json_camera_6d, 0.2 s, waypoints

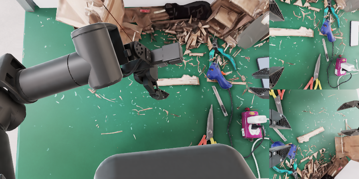R 363 -25 669, -61 -6 79, 33 -92 19, 39. L 105 -27 736, 55 24 80, 1 95 -30, 98. Camera 870, 0 -20 -98
{"right": {"position": [0.363, -0.025, 0.669], "rotation": [-0.718, -0.376, -0.586, 0.332, -0.925, 0.187], "gripper": 0.039}, "left": {"position": [0.105, -0.027, 0.736], "rotation": [0.832, -0.178, -0.525, 0.014, 0.954, -0.301], "gripper": 0.098}}

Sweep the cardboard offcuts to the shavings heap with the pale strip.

{"right": {"position": [0.362, -0.026, 0.669], "rotation": [-0.719, -0.370, -0.589, 0.320, -0.928, 0.193], "gripper": 0.040}, "left": {"position": [0.094, -0.018, 0.713], "rotation": [0.832, -0.146, -0.535, 0.013, 0.970, -0.244], "gripper": 0.100}}
